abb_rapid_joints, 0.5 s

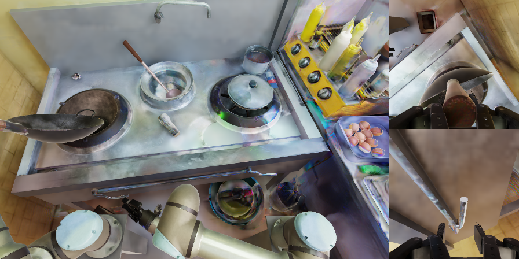R joints 162 0 84 -264 -103 -66, 153 344 -117, 51 86 -1, -35 20 -91, 44. L joints 126 -116 95 -85 -103 67, 236 630 464, 33 -2 -94, 51 85 16, 36. Camera -86 13 944, 53 0 -85, 0 -100 1
T_ROB_R: MoveAbsJ [162.1,-0.4,83.8,-264.1,-103.0,-65.6], vmax, fine, tool0;
T_ROB_R: g_MoveTo 44.3;
T_ROB_L: MoveAbsJ [125.8,-116.0,95.4,-84.5,-102.8,67.2], vmax, fine, tool0;
T_ROB_L: g_MoveTo 35.7;

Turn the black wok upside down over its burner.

T_ROB_L: MoveAbsJ [124.5,-113.3,87.7,-77.7,-101.4,66.3], vmax, fine, tool0;
T_ROB_L: g_MoveTo 0.1;
